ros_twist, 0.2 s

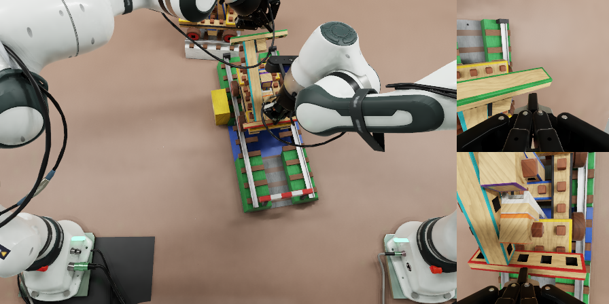R 321 -104 189, -4 22 -98, 17 -96 -22, 0. L 534 -83 314, 8 -53 -84, 14 -83 54, 0. Camera -93 19 1035, 35 1 -94, 0 -100 -1

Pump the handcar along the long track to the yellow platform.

right_twist: {linear: {x: 0.000, y: 0.000, z: 0.000}, angular: {x: 0.00, y: 0.00, z: 0.00}}
right_gripper: {position: 0.000}
left_twist: {linear: {x: 0.000, y: 0.000, z: 0.000}, angular: {x: 0.00, y: 0.00, z: 0.00}}
left_gripper: {position: 0.000}
